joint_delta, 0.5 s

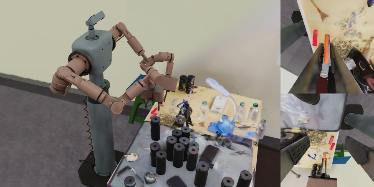R joints -30 94 53 -74 45 114 139, 446 -63 174, 1 21 -98, -100 0 -1, 82. L joints -131 -92 134 -88 -44 106 -147, 464 145 101, -5 -30 -95, 100 0 -6, 13. Camera 869 -1475 1293, -28 78 -56, 94 34 0

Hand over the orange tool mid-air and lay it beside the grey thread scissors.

R499498500495501501500501 L588669336455437466714487
